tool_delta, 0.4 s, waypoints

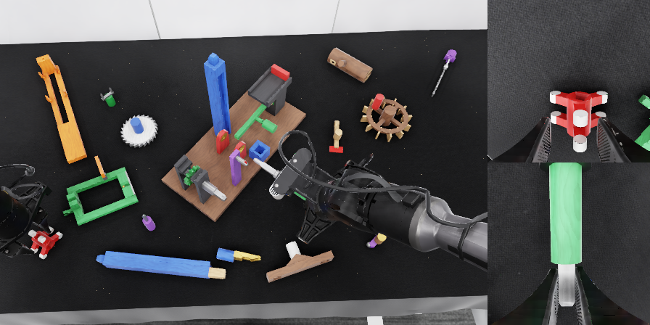R 114 650 266, -5 93 35, 60 -25 76, 11. L -367 656 208, 0 100 -2, 49 2 87, 35. Camera 704, -2 88 47, 100 2 0

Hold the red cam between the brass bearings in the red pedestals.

R500500500500500500489 L501502501499501500496
